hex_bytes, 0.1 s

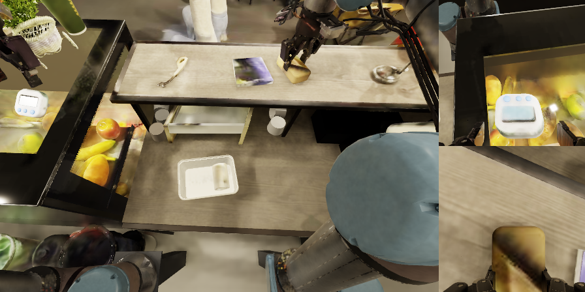R 250 417 524, 0 100 -1, -93 -1 -36, 53. L -471 315 331, -7 94 -34, -98 0 20, 88. Camera 747, 0 89 46, 100 0 0

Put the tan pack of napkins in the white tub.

8A18CC77F828809814D93800800800800800800000
